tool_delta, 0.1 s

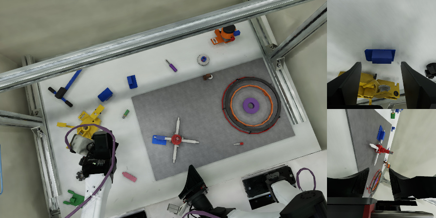R 107 872 -74, -50 40 77, -25 -91 31, 63. L -236 907 -4, -46 86 21, -40 1 -92, 68. Camera 956, 0 98 19, 100 0 0

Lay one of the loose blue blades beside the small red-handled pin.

R500500500500500500501 L504501513500501502499
